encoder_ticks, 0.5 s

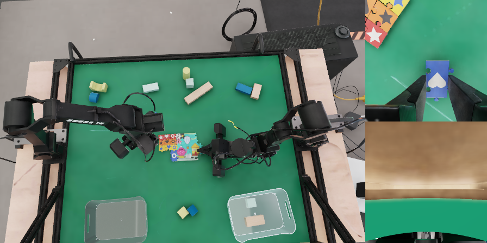R joints 11 116 21 69 15 8, -25 -73 10, 10 90 -43, -99 12 0, 0. L joints 5 105 65 -50 0 55, 27 146 31, 0 -1 -100, -64 77 -1, 20. Camera -204 -12 971, 29 0 -96, -5 -100 -1
2175,3372,2289,2827,2221,2138,0,2105,3244,2787,1482,2044,2671,20

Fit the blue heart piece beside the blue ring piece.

2174,3372,2286,2814,2220,2137,0,2008,3449,3070,1404,2040,2954,15
